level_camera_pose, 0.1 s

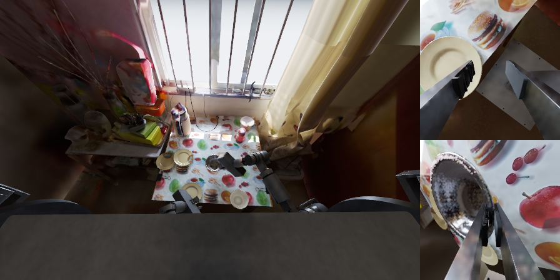R 79 888 421, -40 87 28, 71 49 -50, 7. L -72 898 193, 34 90 26, 60 0 -80, 44. Base. Camera 976, 0 81 59, 100 0 0
R520722355460587528571549450007 L482724298534590526560500420044 B500500500

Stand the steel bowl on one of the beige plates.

R520722355460587528571549450000 L482724298534590526560500420070
